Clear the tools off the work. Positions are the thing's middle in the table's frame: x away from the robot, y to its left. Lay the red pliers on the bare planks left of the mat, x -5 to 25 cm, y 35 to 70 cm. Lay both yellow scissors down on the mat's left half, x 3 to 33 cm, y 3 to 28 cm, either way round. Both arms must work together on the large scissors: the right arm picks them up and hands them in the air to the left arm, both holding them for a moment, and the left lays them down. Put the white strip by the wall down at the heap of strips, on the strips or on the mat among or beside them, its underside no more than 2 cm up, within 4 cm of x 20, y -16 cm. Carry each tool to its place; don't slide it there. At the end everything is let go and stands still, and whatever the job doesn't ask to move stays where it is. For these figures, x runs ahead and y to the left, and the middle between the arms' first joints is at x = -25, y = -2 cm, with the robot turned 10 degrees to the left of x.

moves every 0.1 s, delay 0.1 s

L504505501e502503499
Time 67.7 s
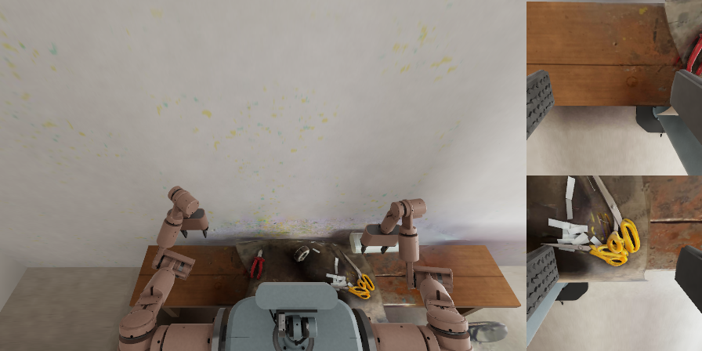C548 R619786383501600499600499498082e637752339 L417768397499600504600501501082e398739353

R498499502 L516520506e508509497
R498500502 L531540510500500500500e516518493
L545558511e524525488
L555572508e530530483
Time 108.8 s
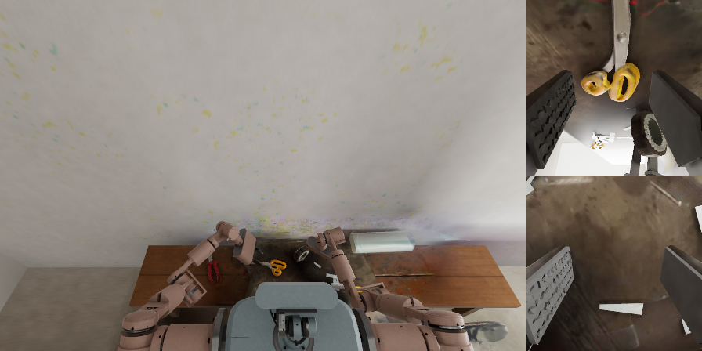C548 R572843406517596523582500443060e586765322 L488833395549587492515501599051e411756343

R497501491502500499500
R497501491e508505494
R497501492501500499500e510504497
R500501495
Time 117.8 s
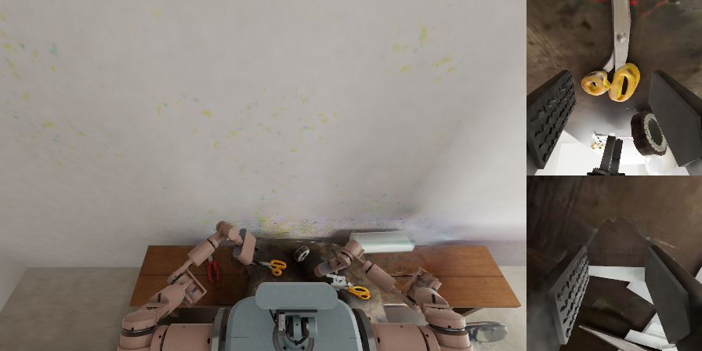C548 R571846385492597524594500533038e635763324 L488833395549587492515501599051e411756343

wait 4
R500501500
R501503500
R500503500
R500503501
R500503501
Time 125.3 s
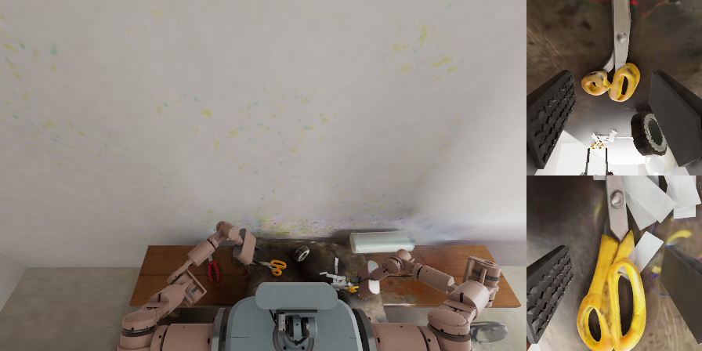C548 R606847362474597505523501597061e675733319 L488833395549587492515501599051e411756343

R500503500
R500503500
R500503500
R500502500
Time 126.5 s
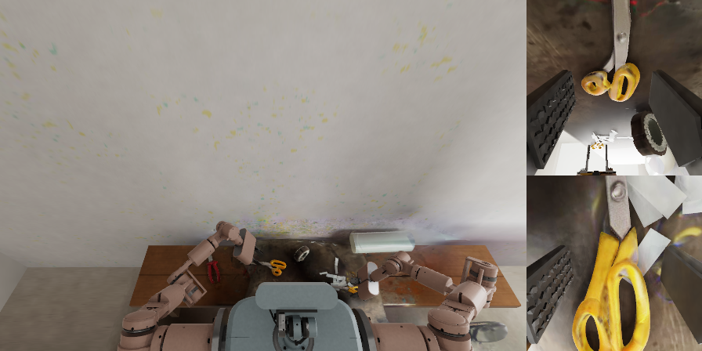C548 R606850362475597505523501597061e674735319 L488833395549587492515501599051e411756343

hold
hold
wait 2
R500501499501500499495
R500501499501500499495
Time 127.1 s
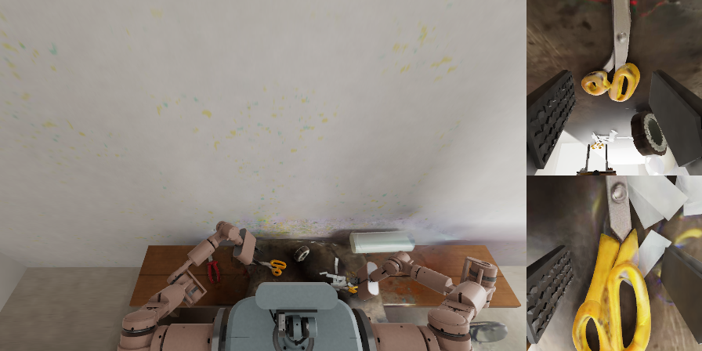C548 R606850362475597505522501597060e674735319 L488833395549587492515501599051e411756343

R500501500500500500489
R500501500500500500489
R500500500500500500489
R500500500500500500489
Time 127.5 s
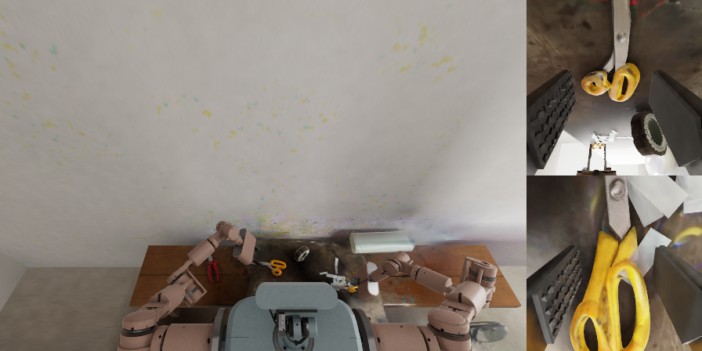C548 R606850362475597505522500597046e674735319 L488833395549587492515501599051e411756343

R500500500500500500489
R500500500500500500489
R500500500500500500489
R500500500500500500495
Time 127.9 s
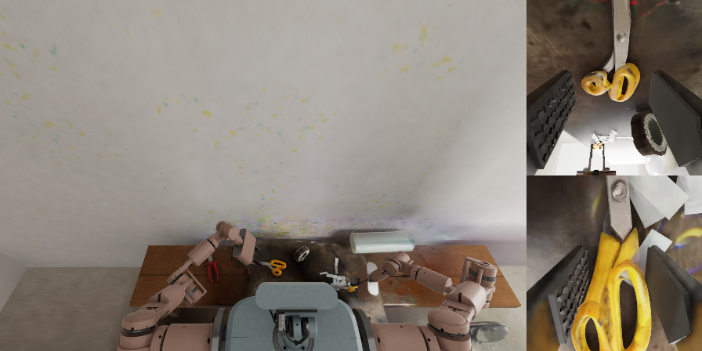C548 R606850362475597505522501597038e674735319 L488833395549587492515501599051e411756343

R500494500500500500495
R500488500500500500495
R500486500500501500505
R500491501
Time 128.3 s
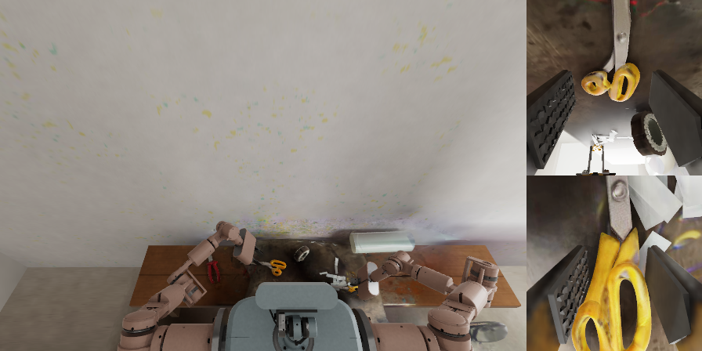C548 R606848361475597505522501598038e675734319 L488833395549587492515501599051e411756343

R499491501
R498488501
R497486501
R498491501
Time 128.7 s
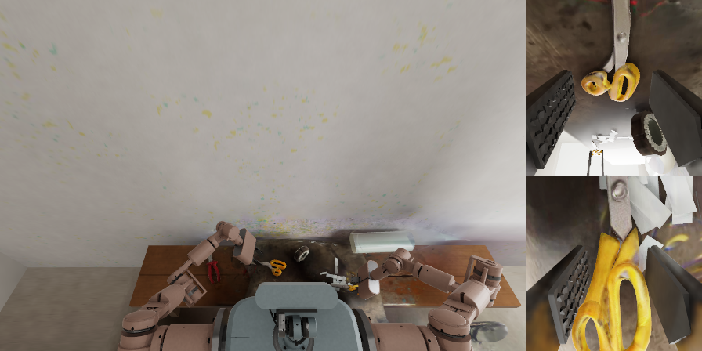C548 R605843361475597505522501597038e676732320 L488833395549587492515501599051e411756343

R498492501
R496489500
R495486500
R497491501
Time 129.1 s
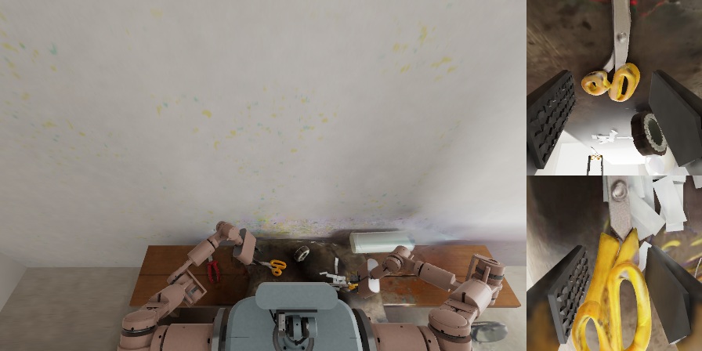C548 R603839361475597505523501597038e676730320 L488833395549587492515501599051e411756343

R497492501
R495489501
R495486501
R497491501
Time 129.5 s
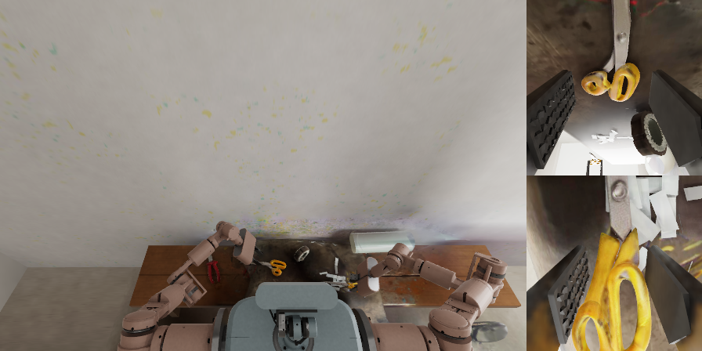C548 R602835361475597505522501597038e677728321 L488833395549587492515501599051e411756343

R497492501
R496488501
R494486501e500490507
R496492501e500491507
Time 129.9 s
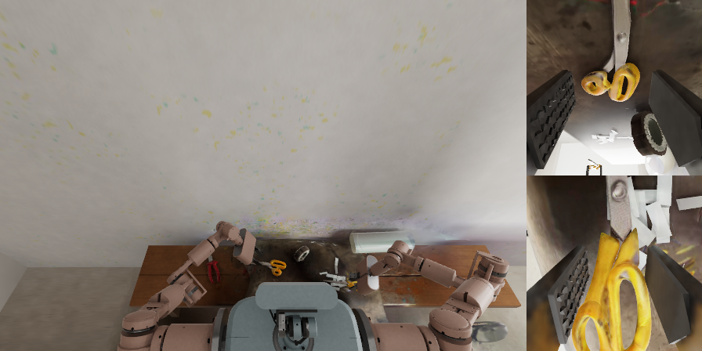C548 R600830361475597505523501597038e677727322 L488833395549587492515501599051e411756343

R497492501
R496488501
R495486501
R496491501
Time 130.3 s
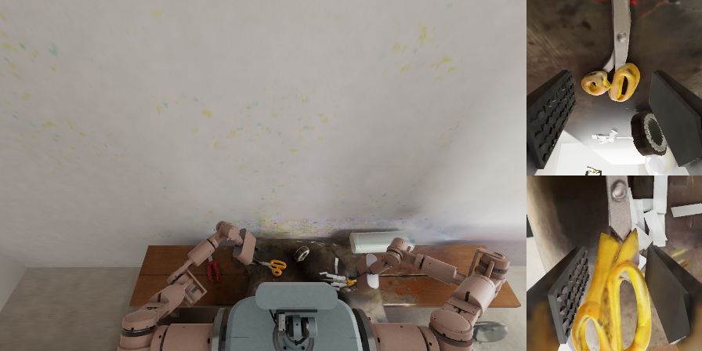C548 R599826361475597505522501597038e677724324 L488833395549587492515501599051e411756343

R498497501
hold
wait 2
R497502502e497502502
R489506509501499500500e489509509
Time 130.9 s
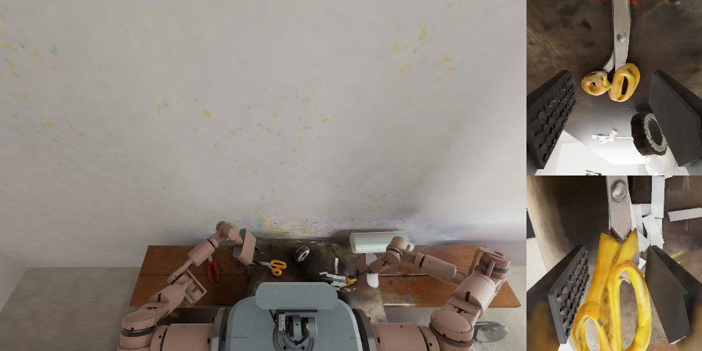C548 R598825362475597505522501597038e676724325 L488833395549587492515501599051e411756343

R476513516502497499500e478517516
R462518522502496499500e466525523
R447521524502496500500e455531526
R435523523502496501500e444535526
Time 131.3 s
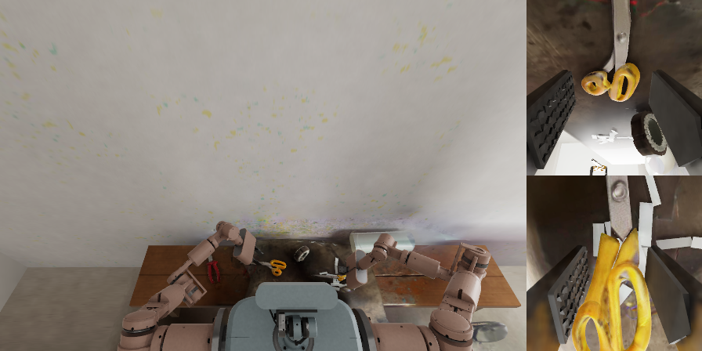C548 R587831370476597507519498598038e665731332 L488833395549587492515501599051e411756343

R426523518502496501500e435535523
R417521510501496501500e427534519
R412518502500496501500e421531513
R408514493499496501500e418526507
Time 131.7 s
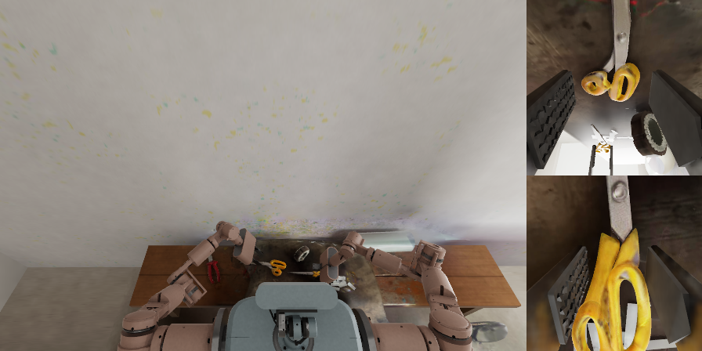C548 R557840377476597508514495599038e639744341 L488833395549587492515501599051e411756343

R411510484498496501500e420520500
R416505477497496501500e425514495
R427501474497496501500e434508492
R440498474497497501500e446504490
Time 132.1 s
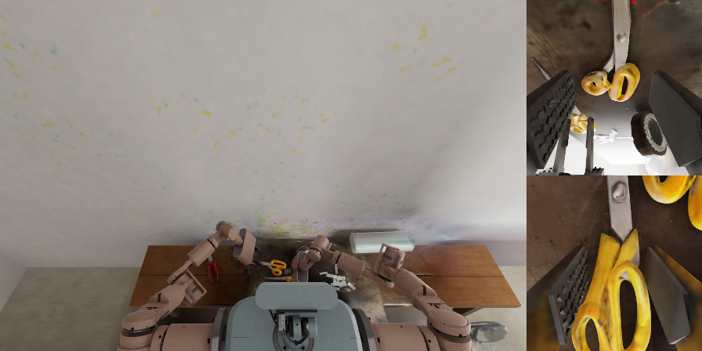C548 R523844372475597505510498599038e609752341 L488833395549587492515501599051e411756343

R455497478498498501500e460502491
R473498486e475500494
R489499494e490500498
R498500499
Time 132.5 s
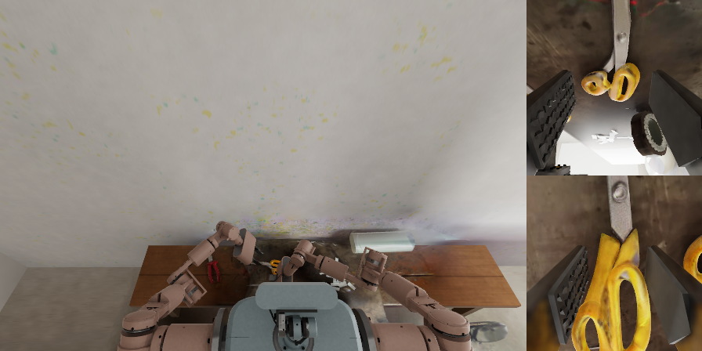C548 R508843365474596502507500600038e594753339 L488833395549587492515501599051e411756343

hold
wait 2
R499503500
R499505500
R500506499500499499500
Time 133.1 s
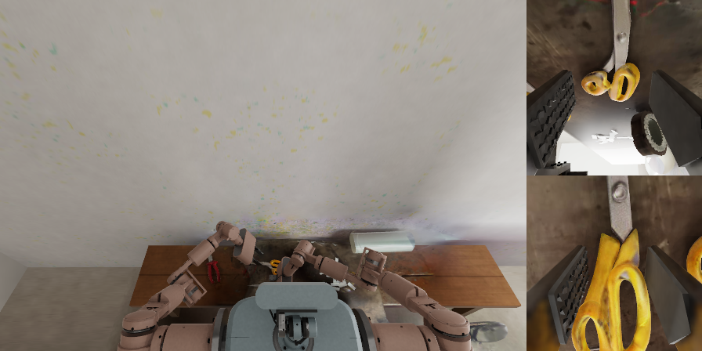C548 R508844365474597502508500600038e594753338 L488833395549587492515501599051e411756343

R500505499
R500504500
R500504500
R500504500
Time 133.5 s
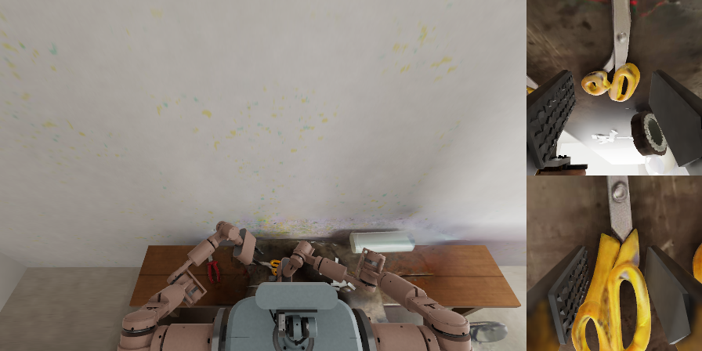C548 R508846365475597502508500600038e593754338 L488833395549587492515501599051e411756343

R500504500
R500504500
R499503500
hold
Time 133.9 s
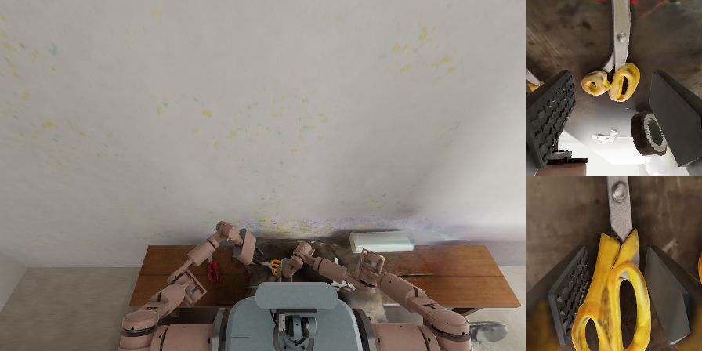C548 R508848365475597502508500600038e592754337 L488833395549587492515501599051e411756343

R500501500
R500502500
R500503500
R500503500
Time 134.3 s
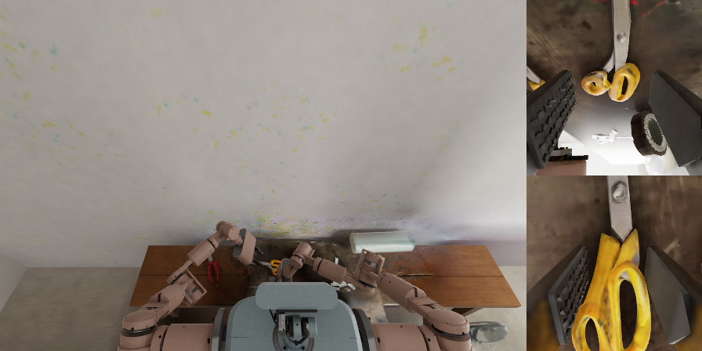C548 R508849365475597502508500600038e592754337 L488833395549587492515501599051e411756343

R500502500
R500502500
R500502500
R500502500
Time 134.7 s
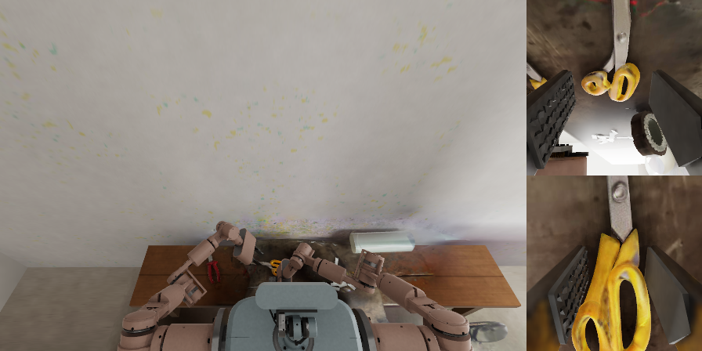C548 R508850365475597502508500600038e592754337 L488833395549587492515501599051e411756343

R499502500
R499502500
hold
hold
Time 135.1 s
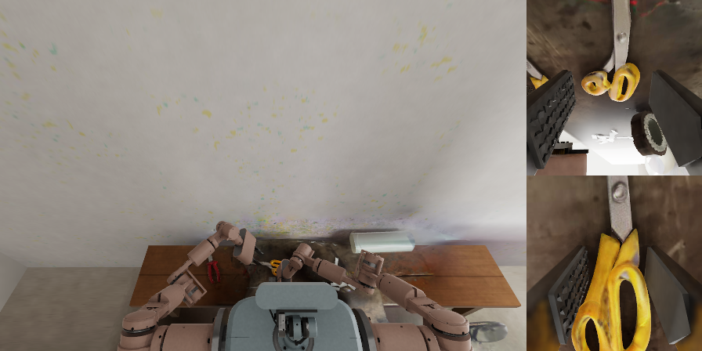C548 R508851365475597502508500600038e591755337 L488833395549587492515501599051e411756343

hold
hold
R500500500499499500520
R500500500499499500520
R500500500500500500507
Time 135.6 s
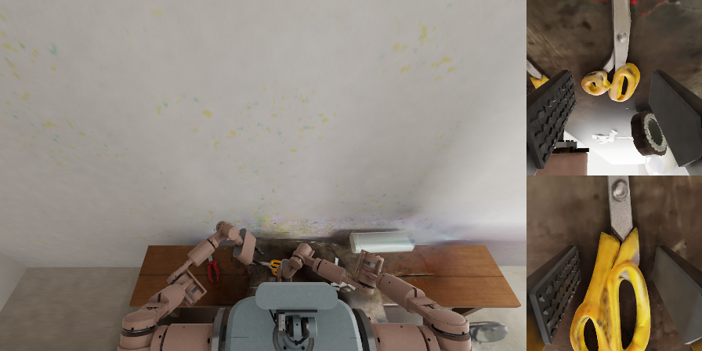C548 R508851365475597501507501600053e591755336 L488833395549587492515501599051e411756343

hold
hold
hold
R501494500
R501488500
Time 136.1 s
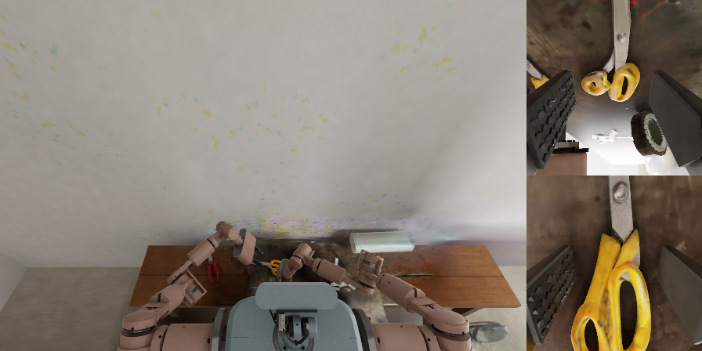C548 R507850364475597501506501600057e591754337 L488833395549587492515501599051e411756343

R500486501
R501492501
R502492500
R503488500
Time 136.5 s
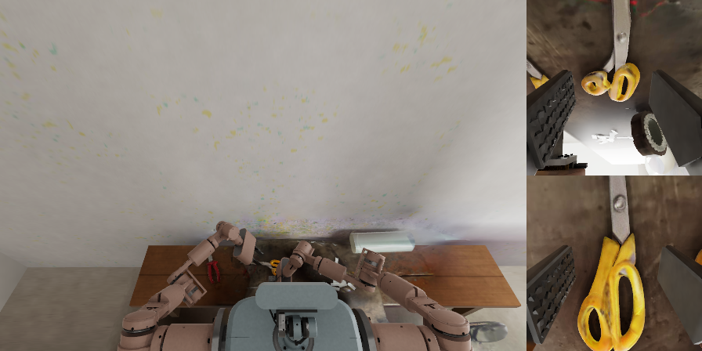C548 R507846364475597501506501600057e593754338 L488833395549587492515501599051e411756343

R503486500
R502492501
R503492500
R505489499
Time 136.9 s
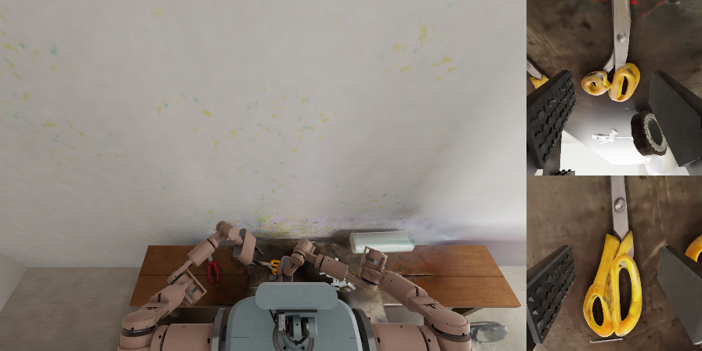C548 R508841364474597501506501600057e595753339 L488833395549587492515501599051e411756343

R506487500
R504492501
R504492500
R504489499
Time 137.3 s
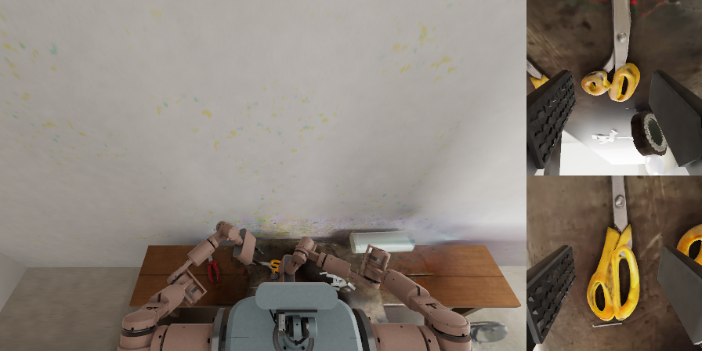C548 R510837364475597501506501600057e597752341 L488833395549587492515501599051e411756343

R505487500
R504492500
R501498500
hold
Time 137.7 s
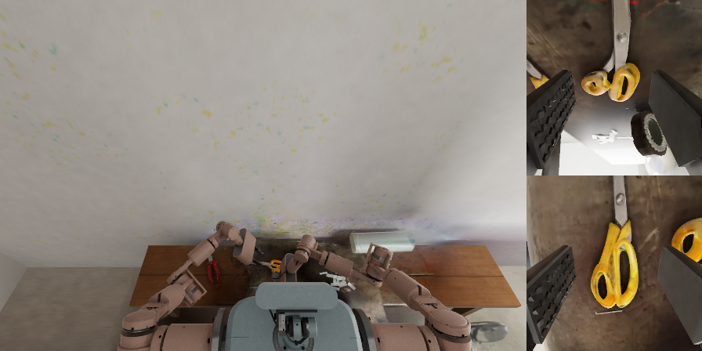C548 R512833364475597501506501600057e599751342 L488833395549587492515501599051e411756343

hold
hold
hold
hold
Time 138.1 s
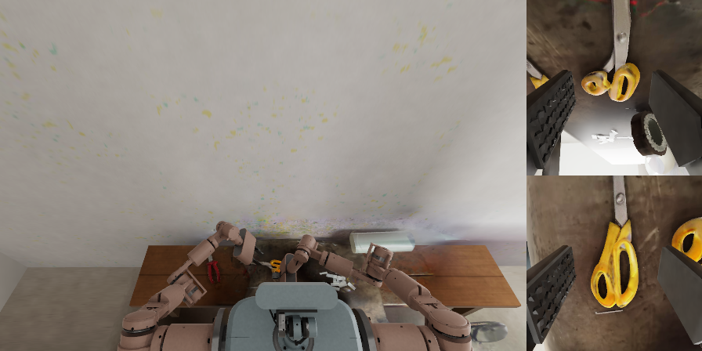C548 R512833364475597501506501600057e600751342 L488833395549587492515501599051e411756343

hold
hold
hold
hold
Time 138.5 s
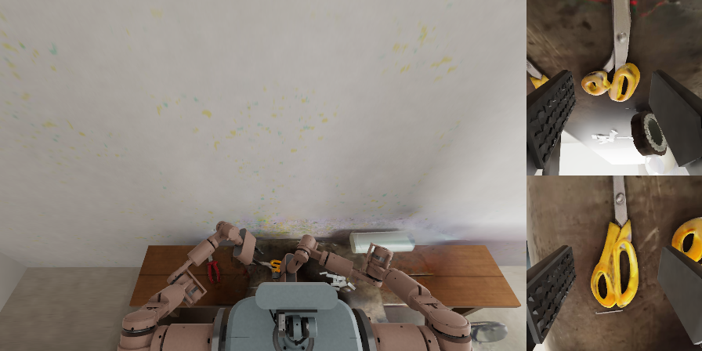C548 R512833364475597501507501600057e600751342 L488833395549587492515501599051e411756343

hold
hold
hold
hold
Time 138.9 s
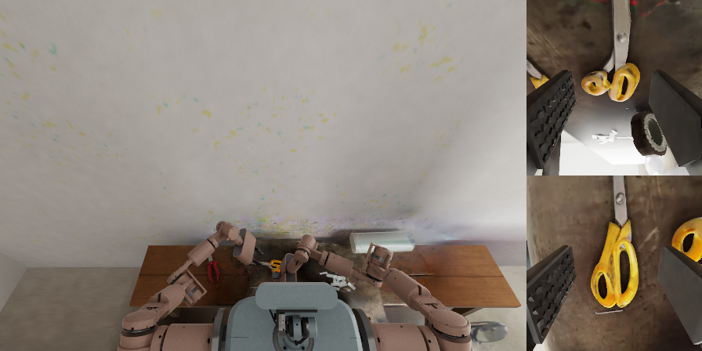C548 R512833364475597501507501600057e600751342 L488833395549587492515501599051e411756343

done
